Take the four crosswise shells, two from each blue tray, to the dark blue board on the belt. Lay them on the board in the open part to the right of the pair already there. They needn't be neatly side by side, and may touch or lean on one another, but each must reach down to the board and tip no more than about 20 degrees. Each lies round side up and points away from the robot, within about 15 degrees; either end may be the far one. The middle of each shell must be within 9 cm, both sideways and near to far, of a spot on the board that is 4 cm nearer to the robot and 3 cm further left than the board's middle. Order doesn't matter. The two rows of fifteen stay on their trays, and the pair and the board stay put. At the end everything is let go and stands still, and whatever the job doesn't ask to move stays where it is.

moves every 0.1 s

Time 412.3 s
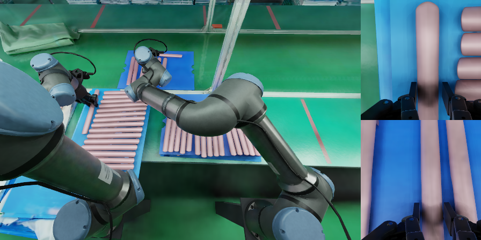C563 R464683428502588548600500495032 L384670362500600509600500495034

L499501500500499500466
L499501500500500500468
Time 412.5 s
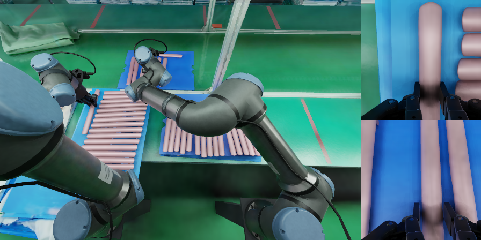C563 R464683428502588548600500495032 L384670362500600509600500496025

L499501500500500500476
L500500499500500500476
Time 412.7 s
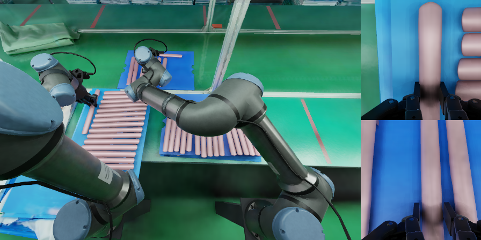C563 R464683428502588548600500495032 L384670362500600509600500496025

L500500499500500500476
hold
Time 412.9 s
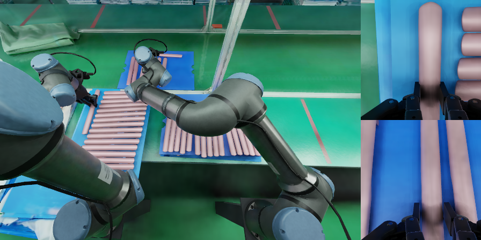C563 R464683428502588548600500495032 L384670362500600509600500496025

hold
hold
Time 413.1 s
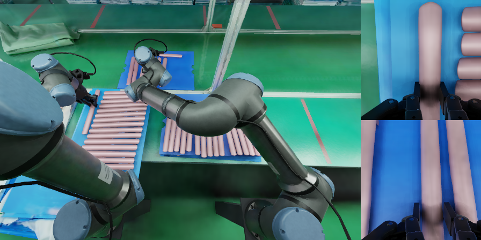C563 R464683428502588548600500495032 L384670362500600509600500496025

R500491500
R500483500
R500465500500500500540 L500488501
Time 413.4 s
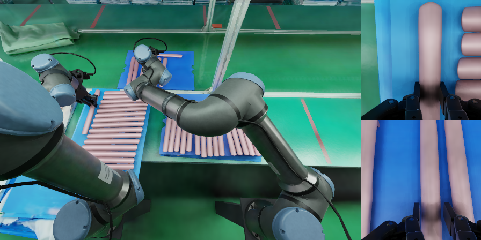C563 R464680428503588548600500495032 L384670362500600509600500496025

R500452500501500500540 L500477501
R506446492501500500540 L508464512
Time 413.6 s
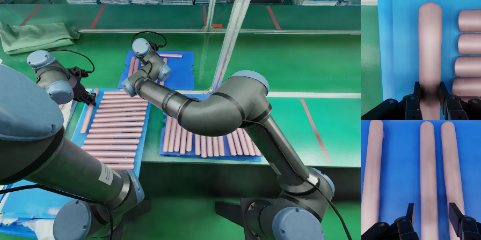C563 R464671428503588548600500495053 L385666362501600508600500496025

R512449484500500500540 L517460522
R522463467500500500528 L533472542
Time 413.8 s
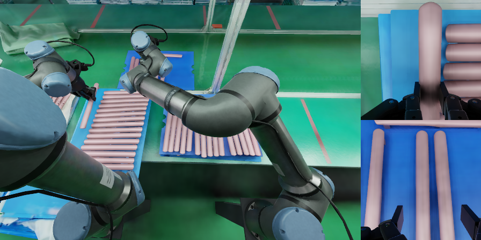C563 R467663425503588548600499495078 L388659367500600509600500496025

R530475457500500500515 L543486553499500500490
R536488447 L551499562
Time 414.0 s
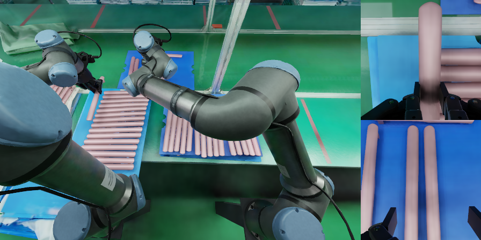C563 R472660418503588548600499495087 L394657374500600509600500496025

R538492447 L551500562
R538496446 L551502563
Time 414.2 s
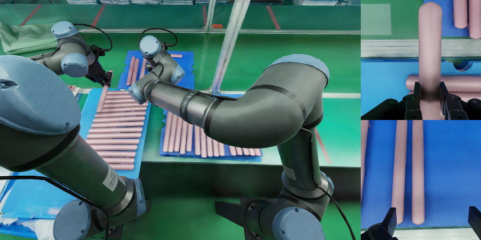C563 R480658406503588548600499495087 L406657388501600508600500496025

R539496446 L551502563
R538496446 L551502563
